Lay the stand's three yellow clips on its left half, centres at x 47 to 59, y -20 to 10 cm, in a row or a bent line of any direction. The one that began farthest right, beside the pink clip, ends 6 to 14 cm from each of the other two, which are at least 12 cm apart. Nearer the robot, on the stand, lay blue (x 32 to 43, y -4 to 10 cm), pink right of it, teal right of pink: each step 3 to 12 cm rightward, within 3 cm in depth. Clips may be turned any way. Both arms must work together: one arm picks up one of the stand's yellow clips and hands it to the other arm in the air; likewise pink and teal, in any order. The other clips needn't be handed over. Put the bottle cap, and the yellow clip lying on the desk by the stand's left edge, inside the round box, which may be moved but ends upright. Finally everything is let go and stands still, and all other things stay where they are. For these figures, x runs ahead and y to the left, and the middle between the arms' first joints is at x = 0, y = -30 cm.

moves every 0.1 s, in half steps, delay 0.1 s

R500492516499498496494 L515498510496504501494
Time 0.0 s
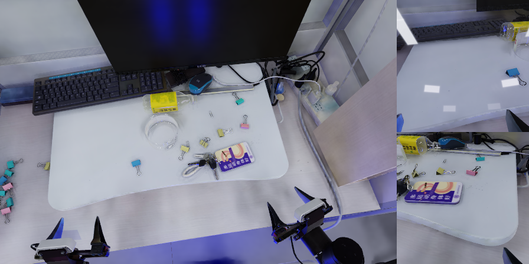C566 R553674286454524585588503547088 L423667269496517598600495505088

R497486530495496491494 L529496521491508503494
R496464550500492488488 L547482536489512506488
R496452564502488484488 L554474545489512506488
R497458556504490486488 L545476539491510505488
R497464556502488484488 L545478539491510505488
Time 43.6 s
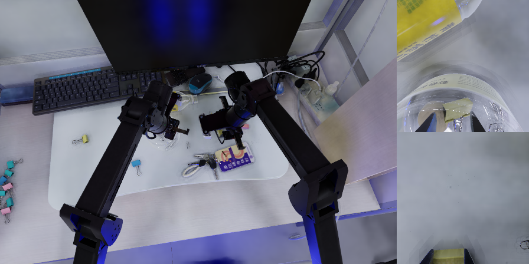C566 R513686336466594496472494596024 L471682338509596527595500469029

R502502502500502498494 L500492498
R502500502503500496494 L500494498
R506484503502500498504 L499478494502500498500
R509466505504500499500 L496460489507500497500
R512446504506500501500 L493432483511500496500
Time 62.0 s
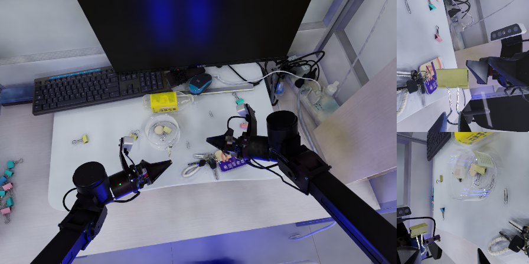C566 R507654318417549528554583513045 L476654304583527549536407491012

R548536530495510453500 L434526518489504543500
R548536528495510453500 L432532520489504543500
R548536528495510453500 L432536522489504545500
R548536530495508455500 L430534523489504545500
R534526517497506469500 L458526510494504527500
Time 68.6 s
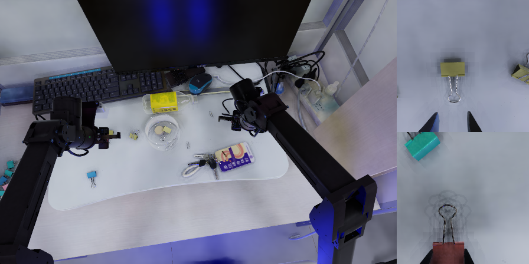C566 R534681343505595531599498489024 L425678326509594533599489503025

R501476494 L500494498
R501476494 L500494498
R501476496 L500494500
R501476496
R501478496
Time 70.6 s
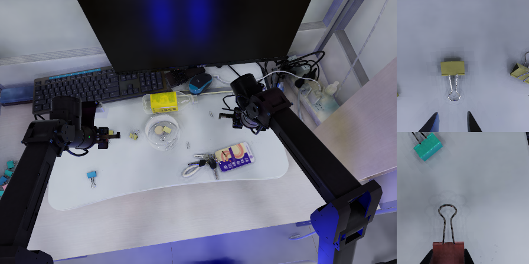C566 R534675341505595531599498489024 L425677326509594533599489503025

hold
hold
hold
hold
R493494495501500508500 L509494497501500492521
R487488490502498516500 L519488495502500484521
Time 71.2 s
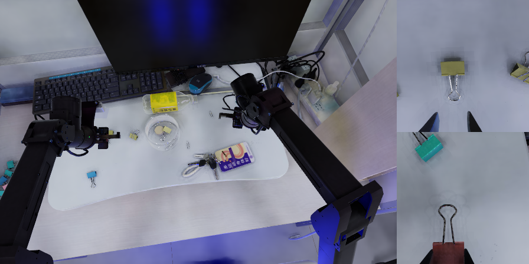C566 R534675341505595531599499489024 L425677326510594533599488502034

R472480484501494531500 L536478491504500472512
R465476480502492539500 L546474489506500464500
R459474479503490543500 L552470488506498458500
R455474477503490545500 L556468490509498457500
R453474479503488547500 L556470490509498455500
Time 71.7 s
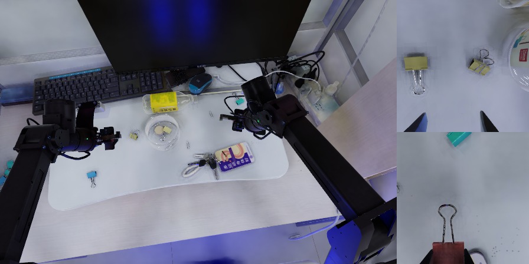C566 R527669336478592532597525494024 L435670323534586537593463501045

R453474479503488547500 L558470491509500455500
R455472479503490547500 L558470491509500455500
R453472477503490545500 L560468493509500455500
R453472475505488547500 L560468493509500455500
R451472474505488547500 L560468491509500455500
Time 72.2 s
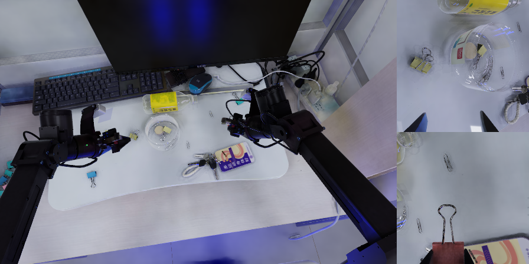C566 R518664329448579531583555500024 L447663320560568543575434499045

R453470477505488547500 L562468489509500455500
R451470476505488547500 L564468492509502455500
R451470474505488547500 L562470493509502455500
R451468474505488547500 L562470491509500455500
R452468472507488548500 L560470489509500455500
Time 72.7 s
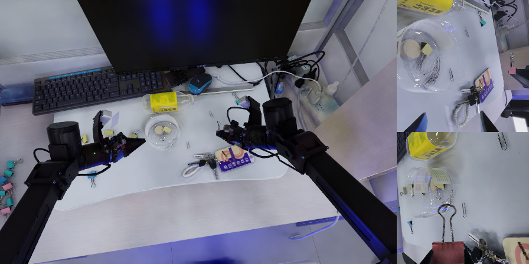C566 R509660324423557529560580505024 L461658317578542546549413495045

R452468470506488550500 L560468491511500455500
R452470470507486548500 L560468491511502455500
R454468471507486548500 L560468491511502455500
R469474481505490531500 L537476494509500469500
R472480482504490529500 L531484495506500475500
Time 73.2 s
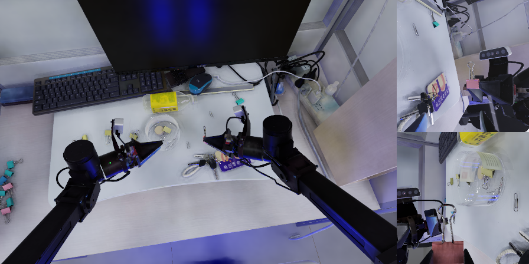C566 R500656318407528525532594511024 L475653314587512547520403488045

R473486480504492529500 L531488495506498475500
R471490475504490529500 L533492495506498475500
R475484480506490527500 L523490497505498481500
R480486483505492523500 L510492502504498488500
R482490483503492519500 L506498501501498492500
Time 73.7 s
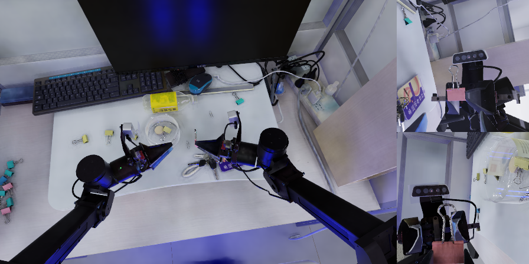C566 R495654314403510523513598513024 L480651313588498547506401485045

R484492483503494517500 L506502501501498494500
R486494484503494517500 L506502499501498494500
R486496486503494517500
R488494486504494515500
R494496489505496509500 L500504502
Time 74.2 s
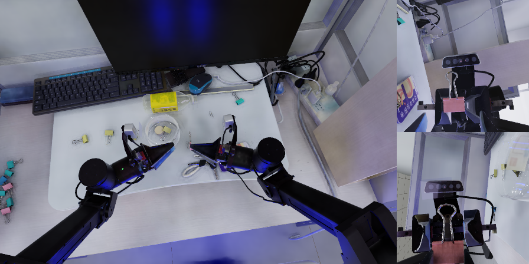C566 R491653312402498520501599514024 L481650312588495548503401484045

R497498493503496505500 L500506502
R499502496 L500504502
R499502496
R499500496
R499500496
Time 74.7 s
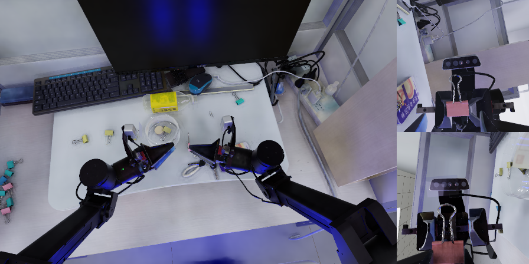C566 R491652311402497519499599514024 L481651313587495548502401484045

R501500496
R501500496
R499500496
R499502496
R499502496
hold
L512498512500500500494
L524494526500500500494
L521496521500500500489
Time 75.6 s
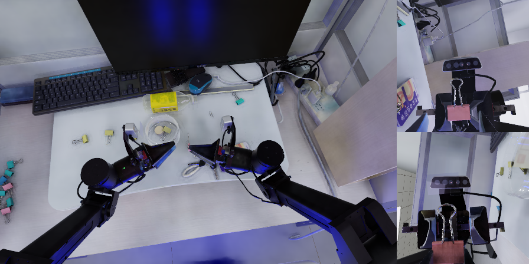C566 R491652311402496518499599515024 L483650315587494548502401484040

L517498519498500502492
L519498519498500502495
L522496518
L516500515
L509500509
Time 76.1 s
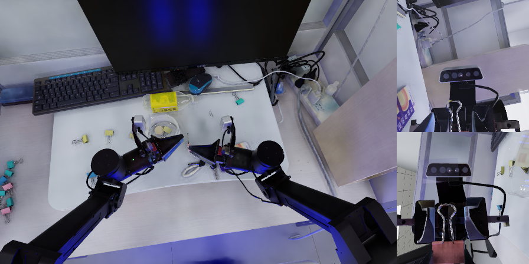C566 R491652311402496518498599515024 L487650319587495548502401485032

L509500507
L513498508
L515498508
L515498508
L511498508
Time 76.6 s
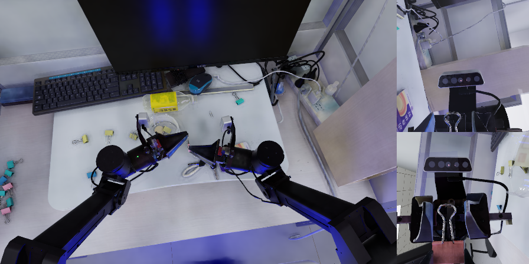C566 R491652311402496518499599515024 L490650320587495548502401485032

L505500505500500500494
L502500502500500500494
L500498500502500500488
L500496500502500500488
L500496500502500500488
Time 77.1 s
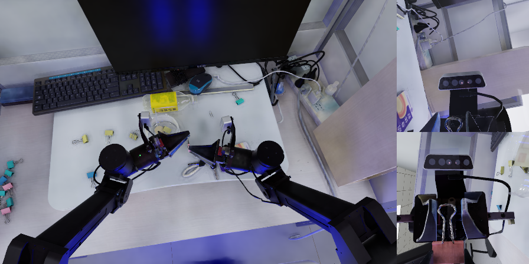C566 R491652311402496518499599515024 L491650321587495548502401485018

L500498500502500500490
L500498500502500500492
L500496500502500500493
L500496500502500500495
L500498500502500500495
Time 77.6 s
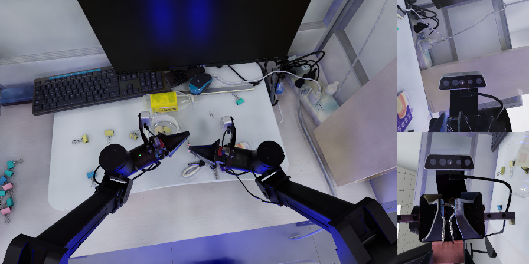C566 R491652311402496518498599516024 L491650321587495548502401485011

L500496500502500500504
hold
hold
hold
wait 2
R500500500500500500514
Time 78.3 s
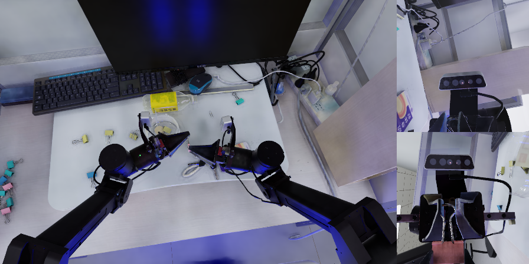C566 R491652311402496518498599515024 L491650321587495548502401485011

R500500500500500500512
R500500500500500500508
hold
hold
hold
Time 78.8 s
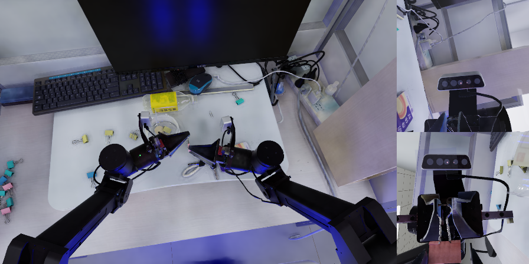C566 R491653311402496518499599514036 L491650321587495548503401485011

R512498498505500495500
R525500496506500487500
R542502502510500473510 L491502495499500508500
R553506510514498464510 L481504489498502514500
R552510530515498458506 L465512480494502527500
R546512544515498456500 L449522476490502537500
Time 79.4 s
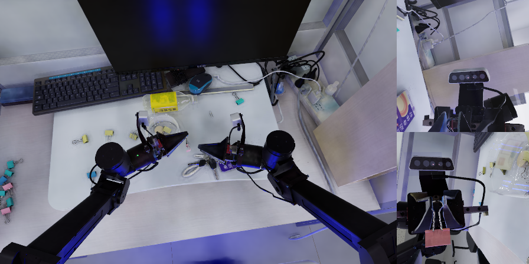C566 R500653314403515519519596521045 L488648320588501548510402484011

R543516549515496456500 L441528475489502543500
R543518549515496456500 L441532477489504545500
R543526551515496454500 L441534479489506545500
R542530553513498453500 L441534479489506543500
R542530553513496453500 L441538479487506543500
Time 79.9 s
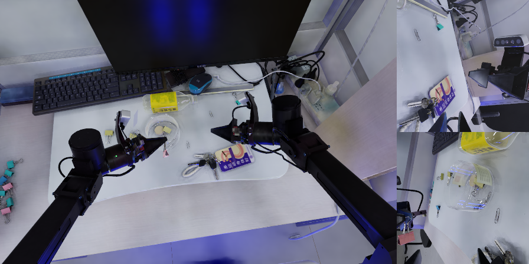C566 R509656327413545520549581532045 L473651316582532547542410489011

R545530551513496455500 L441542479489504545500
R545530551515496456500 L441544479489502545500
R545528551515498456500 L441544479489504543500
R545528551515498456500 L440542481489504543500
R544528553513498455500 L438546480487504543500
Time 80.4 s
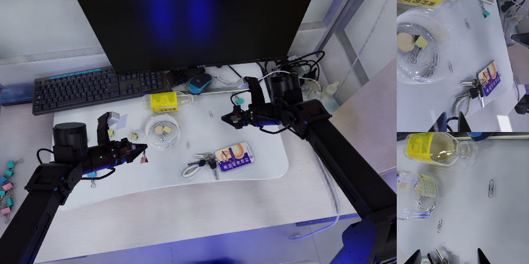C566 R519662340433569525572555541045 L459658314567560544570429492011

R544530553513498455500 L440550481487502545500
R545530551513498455500 L440548481487502543500
R545530551513498455500 L442546481487502543500
R545532551513498455500 L440546483487502543500
R528520529509498471500 L462534486490502527500
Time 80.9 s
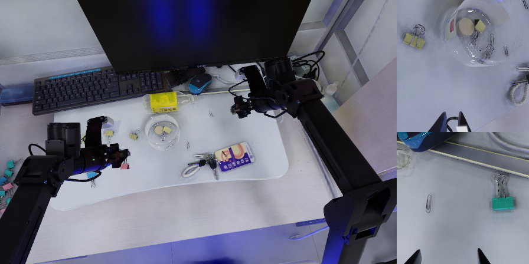C566 R528669354459585533585523547045 L446666311542581540590456495011

R525518524508498475500 L464532486490502525500
R522514530510498475500 L464534486490502527500
R522516530508500475500 L466534487490500527500
R518512517505500483500 L470530485490500523500
R511504510504500490500 L476528486491500519500
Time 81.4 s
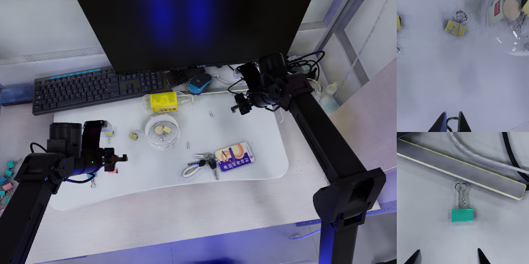C566 R533674359475589537587505549045 L438671310526589537597474495011

R507500507503500494500 L478528486492500515500
R505500507503500494500 L484526487492500513500
R505498507 L486522488492500511500
R503498507501500496500 L489520490493500509500
R502498502 L489520490493500509500
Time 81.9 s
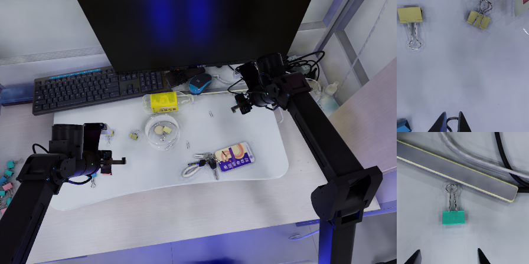C566 R534674361477590538587501549045 L434674309516592536599484496011

L490522488493500509500
L490522488493500509500
L495518491493502505500
L499512492
L501512492
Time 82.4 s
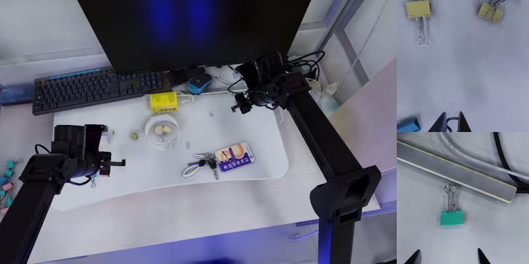C566 R534675361478590538587501549046 L432675309512593534599489495011

L501510492
L501510492
L501510492
L501510492
L501510492
L501510492
L501506494
L501504496
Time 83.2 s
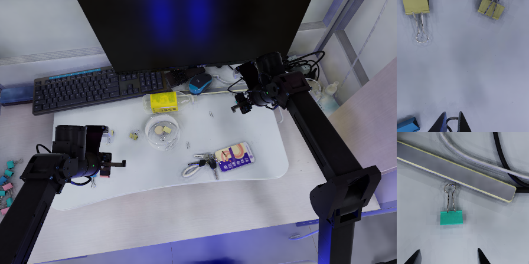C566 R534675361478590538587501549046 L432676308512594533599489495011

L500504498
hold
R495516507502498500500 L502516500
R488532514502494500500 L502532502
R485542520 L503540507
R485548520 L503538509
R487538518 L502532510
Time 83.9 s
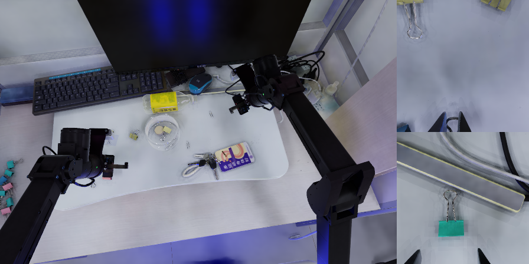C566 R532681363478590537586500551046 L432683308512594532599489495011

R487532518 L503528509
R492518511500498502494 L503516507502498498514
R495510505500498502494 L502506502502498500514
R498502502500498500488 L500500502500498500510
R498504502500500500488
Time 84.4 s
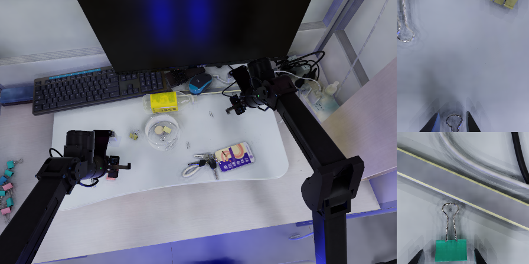C566 R531684365478590538586500552036 L433686309512594532599489495024

R498504502500500502488
R500506500500500502488
R498506500500500502488
R498506500498500500488
R500506498498500500494
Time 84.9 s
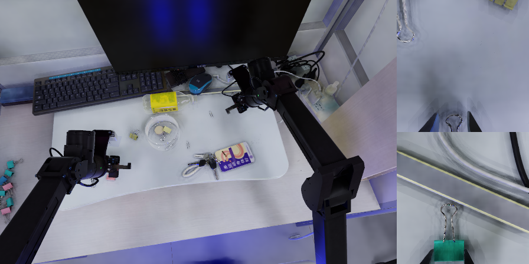C566 R531684365477590538585500552024 L432686309512594532599489496025

R500506498498500502494
R500506498498500502494 L500486498
R498506498498500500504 L499472496
R498506498 L499454494
R500506498 L497442491
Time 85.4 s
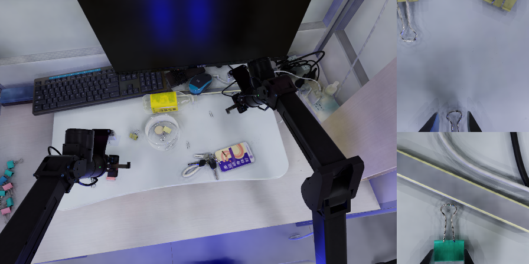C566 R531684365477590538585500552024 L432682309511594531599489496025

R500506500 L499458492
R502488498 L499484492
R504474499 L501498496
R504478499
R505484495
